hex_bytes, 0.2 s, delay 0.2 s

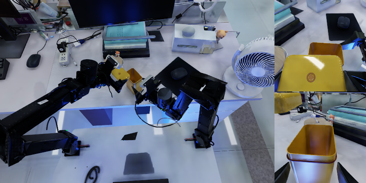R -10 740 437, -68 13 72, 72 0 69, 68. L -97 660 438, 63 54 56, 67 -1 -74, 85. Camera 826, -2 88 47, 100 2 0

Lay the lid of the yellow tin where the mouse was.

7FC7FA75880080080021B71A7317F183C7E67E239A
